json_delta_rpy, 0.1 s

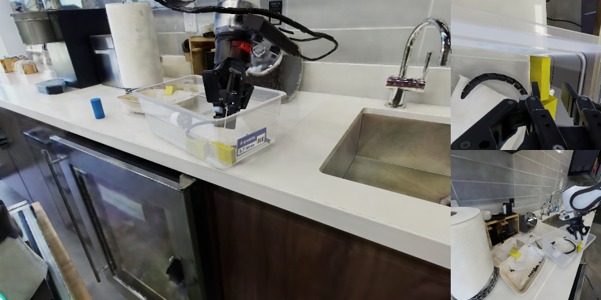R 422 -90 78, -41 -17 -90, -91 -6 42, 30. Camera 79 -456 273, 60 65 -46, 71 -70 -6

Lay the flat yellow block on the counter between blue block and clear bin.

{"arm": {"position": {"x": -2.8, "y": -1.3, "z": -6.0}, "grip": 0.35}}
